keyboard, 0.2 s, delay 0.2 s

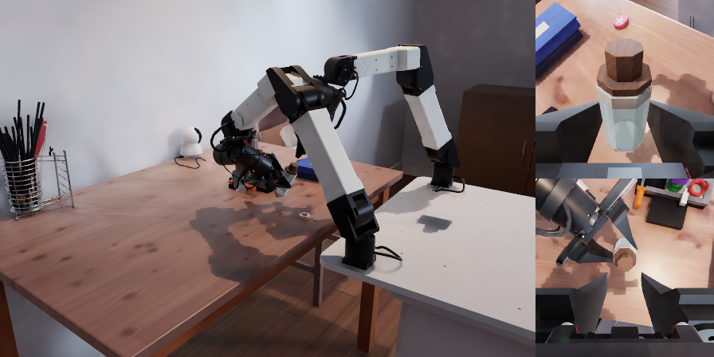R 95 341 1194, -38 91 18, 46 1 89, 39. L 55 430 1216, 70 60 38, 23 32 -92, 37. Camera 502, 0 33 94, 100 -1 0

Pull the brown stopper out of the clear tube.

L> x37
